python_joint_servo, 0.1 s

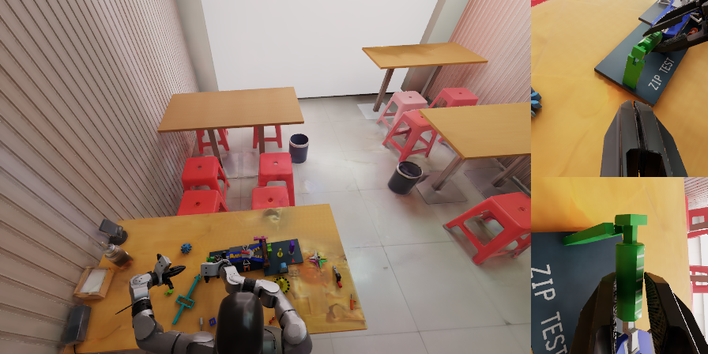R joints -75 10 58 29 -6 56 15, 352 162 81, 64 46 -61, 72 -9 69, 18. L joints -39 81 -35 45 -61 -1 -80, 306 288 131, 50 -71 -50, -78 -62 10, 0. Camera -74 -67 1085, 67 -2 -74, -6 -100 -3
right.servo_j([-1.308, 0.174, 1.009, 0.499, -0.097, 0.969, 0.268])
right.gripper.move(0.018)
left.servo_j([-0.682, 1.410, -0.619, 0.779, -1.057, -0.010, -1.391])
left.gripper.move(0.000)

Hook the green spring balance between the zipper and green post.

right.servo_j([-1.325, 0.206, 1.003, 0.536, -0.093, 0.956, 0.268])
right.gripper.move(0.003)
